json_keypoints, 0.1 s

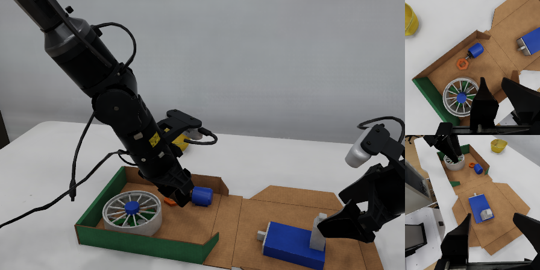R 264 -196 105, 29 63 -72, 90 -44 -2, 89. L 281 66 89, 32 -25 -91, -61 -79 0, 40. Camera -167 -73 435, 88 18 -45, 20 -98 0
{"right": {"points": [229.0, -272.0, 191.1, 215.0, -172.0, 106.4, 312.8, -220.0, 103.6]}, "left": {"points": [241.9, 96.4, 198.1, 262.4, 42.5, 88.7, 298.8, 89.7, 88.6]}}

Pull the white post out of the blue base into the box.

{"right": {"points": [246.7, -263.7, 158.9, 217.0, -168.0, 73.1, 322.5, -198.0, 73.3]}, "left": {"points": [241.8, 69.4, 190.4, 257.5, -6.9, 94.4, 306.5, 27.1, 93.9]}}
